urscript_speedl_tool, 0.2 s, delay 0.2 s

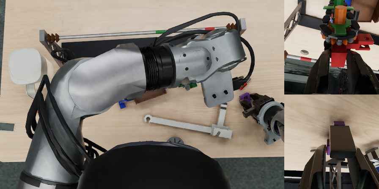R 267 800 138, -25 83 50, -89 0 -45, 24. L 97 590 187, -8 96 25, -95 0 -33, 20. Camera 821, 0 98 18, 100 0 0

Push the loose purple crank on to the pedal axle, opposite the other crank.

speedl(in_tool([-0.035, 0.004, -0.051, -0.01, 0.00, 0.01]), a=5) # right
rq_move(255) # right
speedl(in_tool([0.000, 0.000, 0.000, 0.00, 0.00, 0.00]), a=5) # left
rq_move(255) # left
